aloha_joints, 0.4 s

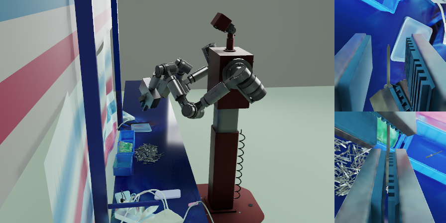R joints 155 -106 29 91 25 -102 -129, 445 -16 247, 58 29 -76, 44 -90 -1, 2. L joints -136 -106 134 -90 -30 95 -88, 474 6 248, 26 -52 -82, 36 -73 58, 20. Camera 518 1777 866, -9 -93 -34, -100 10 0
[-2.373, -1.848, 2.333, -1.570, -0.521, 1.663, -1.535, 0.27, 2.713, -1.845, 0.513, 1.589, 0.442, -1.772, -2.249, 0.03]

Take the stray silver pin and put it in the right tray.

[-2.455, -1.751, 2.327, -1.711, -0.658, 1.763, -1.627, 0.27, 2.713, -1.845, 0.513, 1.589, 0.442, -1.772, -2.249, 0.00]
